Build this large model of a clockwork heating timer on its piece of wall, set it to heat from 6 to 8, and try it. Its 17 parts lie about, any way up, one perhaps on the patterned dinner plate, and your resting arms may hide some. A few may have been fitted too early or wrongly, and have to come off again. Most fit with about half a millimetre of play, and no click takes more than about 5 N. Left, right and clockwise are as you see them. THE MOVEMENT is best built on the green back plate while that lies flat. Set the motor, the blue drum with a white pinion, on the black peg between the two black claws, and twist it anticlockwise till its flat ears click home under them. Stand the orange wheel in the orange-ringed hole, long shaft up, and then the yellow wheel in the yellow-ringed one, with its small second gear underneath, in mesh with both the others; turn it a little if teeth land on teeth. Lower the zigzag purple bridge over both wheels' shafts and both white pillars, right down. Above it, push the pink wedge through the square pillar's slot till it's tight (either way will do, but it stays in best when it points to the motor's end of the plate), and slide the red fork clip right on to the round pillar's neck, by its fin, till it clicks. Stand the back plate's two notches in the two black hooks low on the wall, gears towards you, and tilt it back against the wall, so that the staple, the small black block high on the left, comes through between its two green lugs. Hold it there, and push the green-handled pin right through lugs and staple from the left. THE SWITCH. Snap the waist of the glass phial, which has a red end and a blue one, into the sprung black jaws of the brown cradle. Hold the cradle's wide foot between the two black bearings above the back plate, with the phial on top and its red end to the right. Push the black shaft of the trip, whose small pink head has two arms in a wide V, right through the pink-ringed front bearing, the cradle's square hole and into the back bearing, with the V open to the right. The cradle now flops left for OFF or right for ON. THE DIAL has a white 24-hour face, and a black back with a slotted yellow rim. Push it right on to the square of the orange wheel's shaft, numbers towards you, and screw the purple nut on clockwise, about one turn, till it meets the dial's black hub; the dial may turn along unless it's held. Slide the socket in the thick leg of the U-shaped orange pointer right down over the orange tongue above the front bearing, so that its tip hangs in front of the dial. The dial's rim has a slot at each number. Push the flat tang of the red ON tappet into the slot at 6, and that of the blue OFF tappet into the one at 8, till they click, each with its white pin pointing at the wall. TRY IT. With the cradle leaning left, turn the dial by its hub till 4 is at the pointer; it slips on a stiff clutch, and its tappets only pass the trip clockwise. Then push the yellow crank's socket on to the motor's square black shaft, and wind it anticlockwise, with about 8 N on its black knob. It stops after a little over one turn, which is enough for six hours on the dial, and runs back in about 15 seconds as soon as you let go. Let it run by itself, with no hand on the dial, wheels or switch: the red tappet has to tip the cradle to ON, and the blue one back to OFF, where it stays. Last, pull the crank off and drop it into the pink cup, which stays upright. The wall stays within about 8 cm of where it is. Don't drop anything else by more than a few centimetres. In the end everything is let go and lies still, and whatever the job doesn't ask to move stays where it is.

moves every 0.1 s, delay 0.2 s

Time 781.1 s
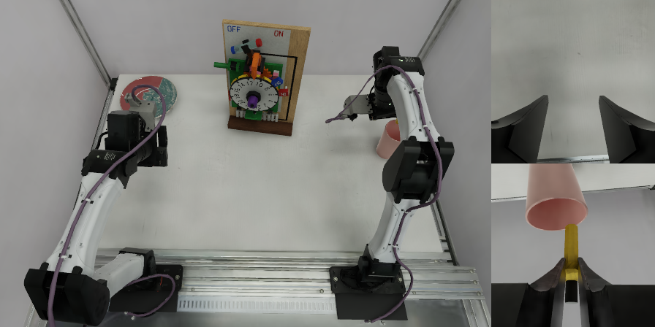C560 R615690402536592515496485599015 L438689370507571570600500491060

hold
R503508501
R506517500
R507524500
R506526500
R503513503
R501509504504499500490
R500507504504499500490
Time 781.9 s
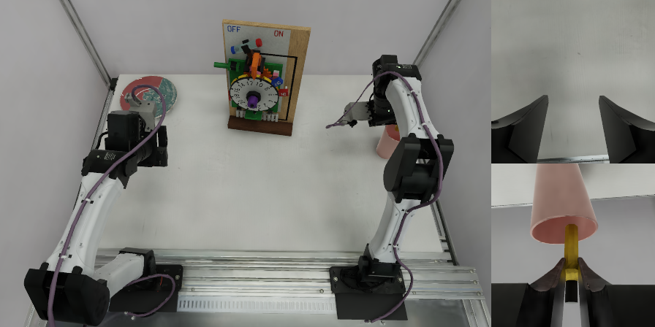C560 R616698401536593511498489599015 L438689370507571570600500491060

R500510501503499500490
R500506500503499500490
R500504500503499500490
R500502501504500500490
R500503500504500500490
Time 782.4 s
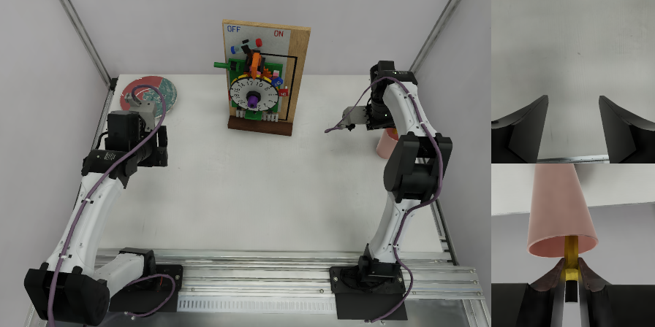C560 R617703402536592512497488599015 L438689370507571570600500491060

R500504499503500500490
R499503499
R500499500503499500490
R499497500503499500490
R499497499
